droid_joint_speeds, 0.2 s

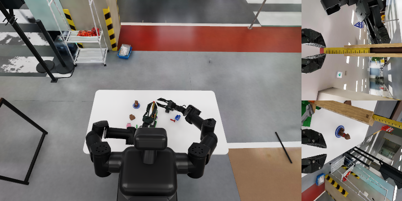R joints -58 -35 89 -54 -35 -30 16, 615 -64 123, 52 79 -32, 81 -35 47, 17. L joints -56 30 -106 -98 -148 31 -73, 499 -25 276, 92 -29 26, 30 95 1, 15. Camera -189 -4 1384, 54 0 -84, 1 -100 1

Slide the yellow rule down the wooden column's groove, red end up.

[0.00, 0.00, 0.00, 0.00, 0.00, 0.00, 0.00, 0.83, 0.04, -0.04, 0.00, 0.09, -0.03, 0.05, 0.00, 1.00]
